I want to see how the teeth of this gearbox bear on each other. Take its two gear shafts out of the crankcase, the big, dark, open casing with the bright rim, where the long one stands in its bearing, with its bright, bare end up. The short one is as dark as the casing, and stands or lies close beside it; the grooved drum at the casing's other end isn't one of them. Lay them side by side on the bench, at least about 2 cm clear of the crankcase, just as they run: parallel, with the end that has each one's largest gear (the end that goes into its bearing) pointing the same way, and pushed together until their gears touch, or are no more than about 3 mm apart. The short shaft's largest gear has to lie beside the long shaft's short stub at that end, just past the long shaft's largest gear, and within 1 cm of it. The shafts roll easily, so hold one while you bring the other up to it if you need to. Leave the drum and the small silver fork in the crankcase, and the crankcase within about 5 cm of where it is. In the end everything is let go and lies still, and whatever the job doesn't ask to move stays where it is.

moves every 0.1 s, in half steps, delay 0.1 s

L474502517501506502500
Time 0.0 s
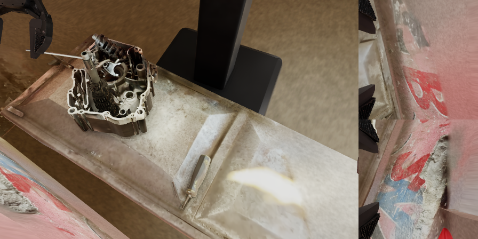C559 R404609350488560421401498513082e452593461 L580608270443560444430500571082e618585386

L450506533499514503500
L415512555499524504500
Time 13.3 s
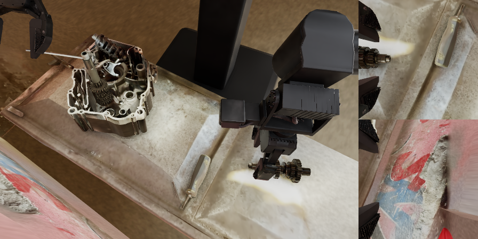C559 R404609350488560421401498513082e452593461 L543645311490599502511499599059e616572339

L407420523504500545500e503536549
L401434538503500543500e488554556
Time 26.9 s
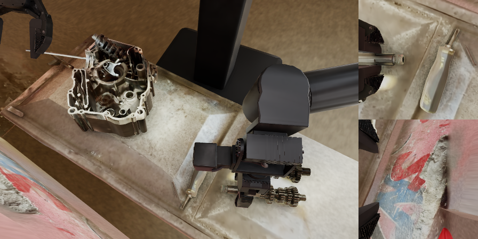C559 R404609350488560421401498513082e452593461 L537663295502600499511501599020e599580333

L497502530
L502502525
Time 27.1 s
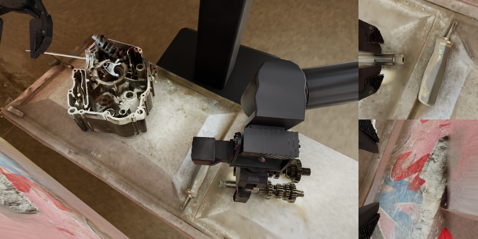C559 R404609350488560421401498513082e452593461 L537663298502600499512501599020e599580334

L501504523e503512516
L500502519e501514516
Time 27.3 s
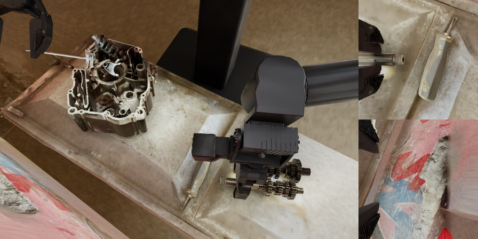C559 R404609350488560421401498513082e452593461 L538663299502600499512501599020e600581335

L496502520
L495502516
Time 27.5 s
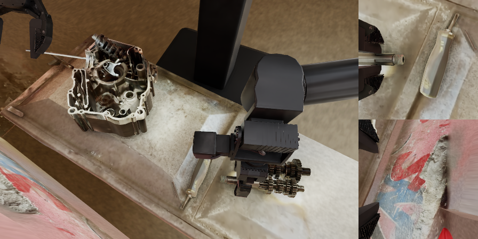C559 R404609350488560421401498513082e452593461 L538663300502600499512501599020e600581336

L496502514
L495502512503500501517
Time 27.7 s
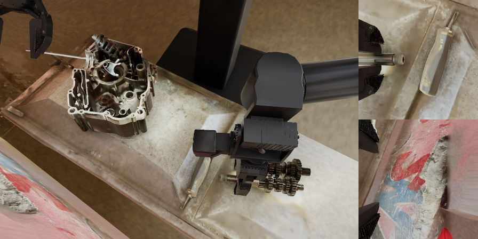C559 R404609350488560421401498513082e452593461 L538663301502600499512501599020e600582337

L495502512503500501517
L497500509502500499514
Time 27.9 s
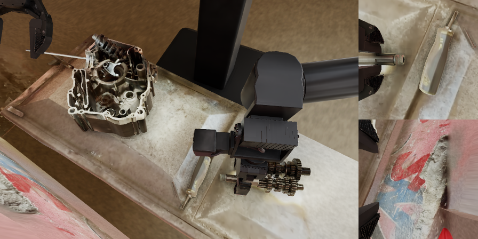C559 R404609350488560421401498513082e452593461 L538663301502600499511501599029e600582337

L496500508502500499506
L495502506
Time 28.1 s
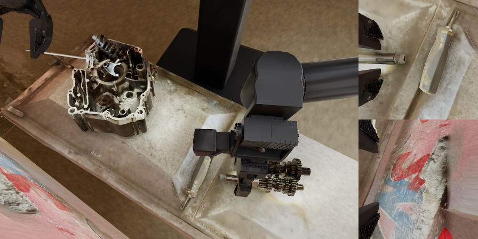C559 R404609350488560421401498513082e452593461 L538663301502600499511501599035e600582337

L495502506
L497502505
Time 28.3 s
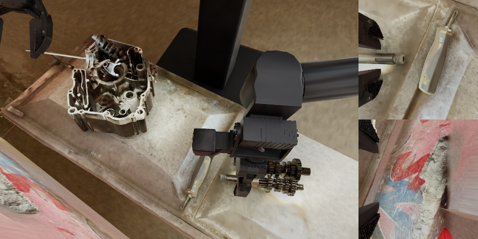C559 R404609350488560421401498513082e452593461 L537663302502600499511500599035e600582337

L499502504
hold
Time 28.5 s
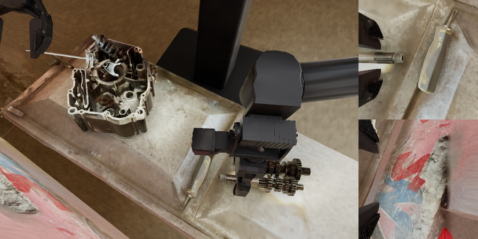C559 R404609350488560421401498513082e452593461 L537663302502600500511500599035e600582337

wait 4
L500484500
L500468500
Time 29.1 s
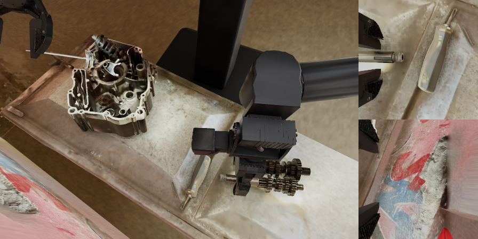C559 R404609350488560421401498513082e452593461 L537663303502600501511499599035e600581336

L503446495
L505432494
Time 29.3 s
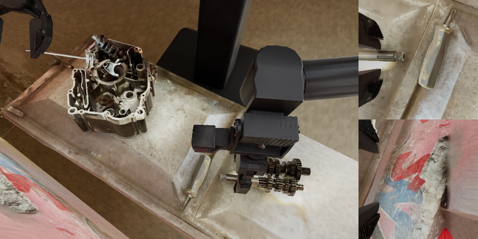C559 R404609350488560421401498513082e452593461 L538658303502600501511499599035e601579334

L523438493497502503507
L542448495497502503507e551470509
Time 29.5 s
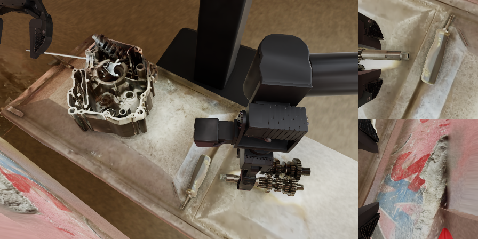C559 R404609350488560421401498513082e452593461 L539651303501600500512500599036e604576333

L569460499499500503514
L580466500499500504511
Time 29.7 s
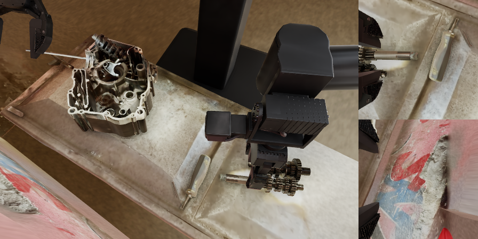C559 R404609350488560421401498513082e452593461 L545647303500600500512500599043e611572335

L589468501501498502516
L589466501499500503512
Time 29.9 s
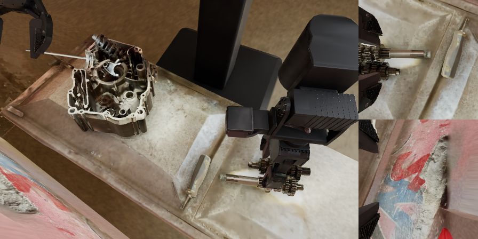C559 R404609350488560421401498513082e452593461 L554644303499600501512499599051e619567339

L580470500499500503515
L575472499501498502510
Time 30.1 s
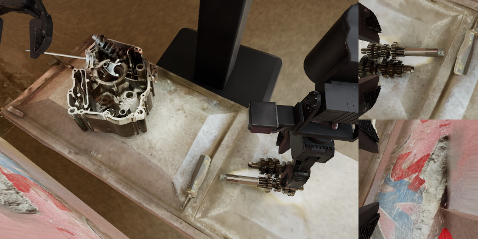C559 R404609350488560421401498513082e452593461 L562640303498600500512500599060e626561343

L557478501501500502510
L544482499498500501506
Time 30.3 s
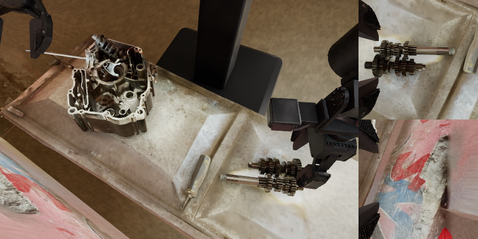C559 R404609350488560421401498513082e452593461 L568638303497600501512500599066e631556347

L521492502
L508496499
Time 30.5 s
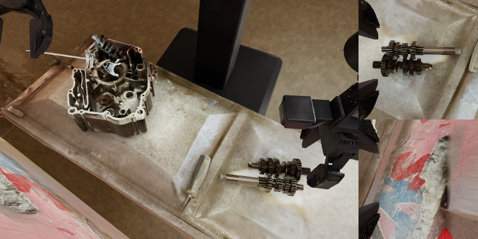C559 R404609350488560421401498513082e452593461 L571637303497600501511500599069e633553348

hold
hold
